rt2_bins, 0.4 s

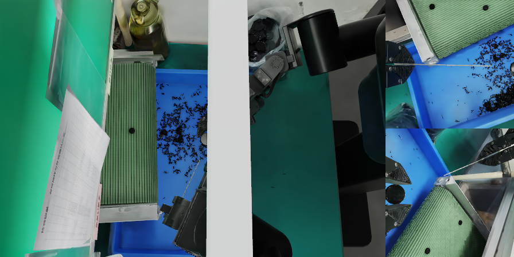R 314 -1 255, 61 54 -58, 68 -73 4, 31. L 383 185 311, 24 -6 -97, -88 40 -24, 1. Camera 345 203 1122, 0 -25 -97, -100 -2 0

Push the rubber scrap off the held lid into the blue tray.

0 128 128 128 128 128 128 205 128 129 130 128 127 129 255
